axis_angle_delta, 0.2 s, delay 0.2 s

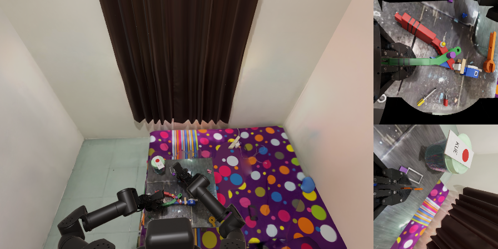R 616 -19 62, 68 32 -66, 60 -76 24, 9. L 364 81 29, 16 -48 -86, -96 -29 -1, 16. Camera -40 -46 1335, 65 -2 -76, 0 -100 2

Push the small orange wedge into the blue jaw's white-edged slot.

right position: -4.4 -1.9 1.4; rotation: -0.65 -0.13 0.75 26.6; gripper: 0.0
left position: 0.0 0.0 0.0; rotation: 0.54 0.84 0.08 0.1; gripper: 0.0
